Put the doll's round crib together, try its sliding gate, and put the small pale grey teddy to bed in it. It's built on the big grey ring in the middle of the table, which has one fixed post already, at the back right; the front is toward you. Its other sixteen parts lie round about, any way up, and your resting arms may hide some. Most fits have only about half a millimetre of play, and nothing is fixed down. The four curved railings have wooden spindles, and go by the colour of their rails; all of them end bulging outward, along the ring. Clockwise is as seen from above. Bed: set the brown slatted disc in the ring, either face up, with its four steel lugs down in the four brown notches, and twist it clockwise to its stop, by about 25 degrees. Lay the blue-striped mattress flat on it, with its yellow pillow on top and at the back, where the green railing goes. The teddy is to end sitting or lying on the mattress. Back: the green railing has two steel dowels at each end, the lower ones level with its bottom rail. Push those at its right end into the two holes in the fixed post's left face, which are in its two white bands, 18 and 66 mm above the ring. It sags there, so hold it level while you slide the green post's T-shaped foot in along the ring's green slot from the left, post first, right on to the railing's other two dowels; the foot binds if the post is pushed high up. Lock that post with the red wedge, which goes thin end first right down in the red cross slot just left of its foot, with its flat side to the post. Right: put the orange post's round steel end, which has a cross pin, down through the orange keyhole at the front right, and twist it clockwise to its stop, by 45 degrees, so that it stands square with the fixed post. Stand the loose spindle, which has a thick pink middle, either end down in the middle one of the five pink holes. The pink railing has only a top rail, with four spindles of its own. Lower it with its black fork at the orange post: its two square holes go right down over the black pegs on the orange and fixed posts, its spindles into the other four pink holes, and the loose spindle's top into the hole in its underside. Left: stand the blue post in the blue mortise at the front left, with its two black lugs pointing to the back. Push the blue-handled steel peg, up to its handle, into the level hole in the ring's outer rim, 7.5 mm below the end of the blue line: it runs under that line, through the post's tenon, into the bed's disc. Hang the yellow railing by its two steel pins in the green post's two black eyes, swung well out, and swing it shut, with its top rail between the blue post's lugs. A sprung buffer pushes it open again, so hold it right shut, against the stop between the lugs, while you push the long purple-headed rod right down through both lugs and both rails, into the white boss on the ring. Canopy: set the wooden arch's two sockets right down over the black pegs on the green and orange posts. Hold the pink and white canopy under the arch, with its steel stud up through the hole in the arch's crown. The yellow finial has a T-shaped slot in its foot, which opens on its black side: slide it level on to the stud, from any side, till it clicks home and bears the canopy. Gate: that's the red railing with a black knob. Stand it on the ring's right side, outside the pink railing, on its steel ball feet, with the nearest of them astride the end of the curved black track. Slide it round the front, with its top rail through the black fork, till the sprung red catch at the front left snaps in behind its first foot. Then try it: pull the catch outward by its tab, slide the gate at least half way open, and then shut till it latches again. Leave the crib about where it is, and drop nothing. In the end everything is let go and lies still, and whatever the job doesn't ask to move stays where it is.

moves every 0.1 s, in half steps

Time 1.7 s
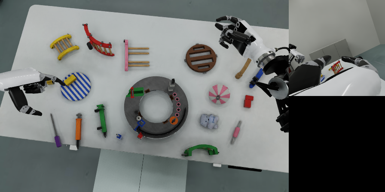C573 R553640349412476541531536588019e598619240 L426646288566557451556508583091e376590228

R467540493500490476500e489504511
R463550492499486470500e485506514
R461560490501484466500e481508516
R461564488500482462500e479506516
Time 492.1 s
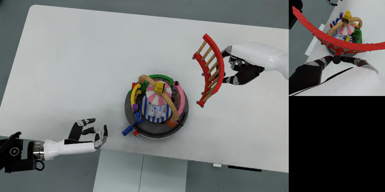C573 R542627299440578481472502596014e610597224 L456669277539548578586513450032e375612221

R502630524499504486490e498548516
R499644514499502488490e497558512
R492650503499500488490e497566508
R485646489501496490490e494568505
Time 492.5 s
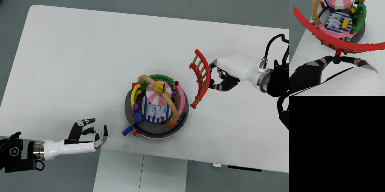C573 R543654303449584484475502597014e609608227 L456669277539548578586513450032e375612221

R474634478503492494490e494568499
R469618471504490496490e493562495
R467596467504490498490e493554493
R469568471502492500490e495542490
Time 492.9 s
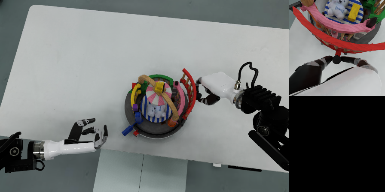C573 R539675299453587486470500595014e608618226 L456669277539548578586513450032e375612221

R478540478500494502490e495526494
R487516489e498512496
R492504497
R494500499
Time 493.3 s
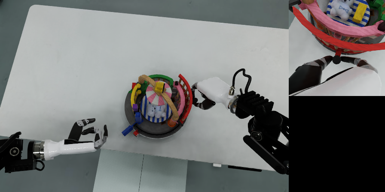C573 R537679297453587485468499595014e608621225 L456669277539548578586513450032e375612221

R496500498
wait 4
R498506498
R498512498
R500510498
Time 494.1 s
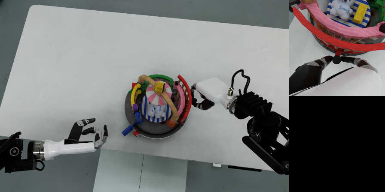C573 R537680297453587485467499595014e608622225 L456669277539548578586513450032e375612221

R502510498
R502512500502500500490
R502514500
R500514498
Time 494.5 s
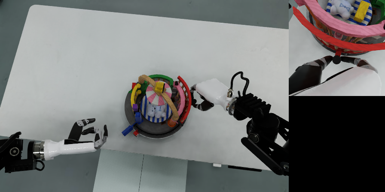C573 R537682297453587485467498594014e608623224 L456669277539548578586513450033e375612221

R500510500
R500510498
R500506500
R500504500
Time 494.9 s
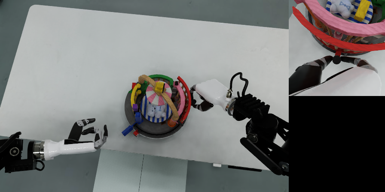C573 R537683297453587486467498595014e608623224 L456669277539548578586513450033e375612221

R500504498
R500500500
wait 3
R500500500500500500525
R500500500500500500525
R500500500500500500517
R500500500500500500505
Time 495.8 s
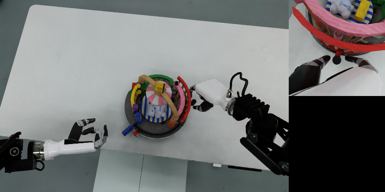C573 R537683297453587485467498594030e608623224 L456669277539548578586513450033e375612221

hold
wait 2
R502500500505494506500
R504502502509490509500
R514508501509490511500
